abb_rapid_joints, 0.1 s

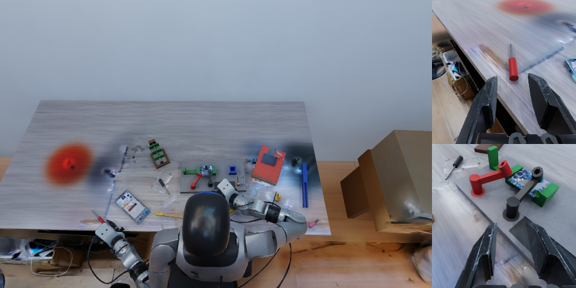R joints -30 -50 60 -30 53 19 -19, 249 -4 51, 57 66 -49, 75 -66 -1, 32. L joints 33 14 42 -7 -38 4 4, 94 459 21, 59 74 -32, 78 -62 1, 33. Camera -99 -28 1049, 50 3 -87, 2 -100 -2
T_ROB_R: MoveAbsJ [-30.4,-50.4,59.7,-29.7,52.7,19.4,-19.2], vmax, fine, tool0;
T_ROB_R: g_MoveTo 31.7;
T_ROB_L: MoveAbsJ [32.9,14.2,41.6,-6.5,-38.0,3.7,3.6], vmax, fine, tool0;
T_ROB_L: g_MoveTo 33.0;

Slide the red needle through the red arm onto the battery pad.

T_ROB_R: g_MoveTo 32.1;
T_ROB_L: MoveAbsJ [31.8,15.2,41.6,-4.9,-37.8,3.7,3.2], vmax, fine, tool0;
T_ROB_L: g_MoveTo 33.9;
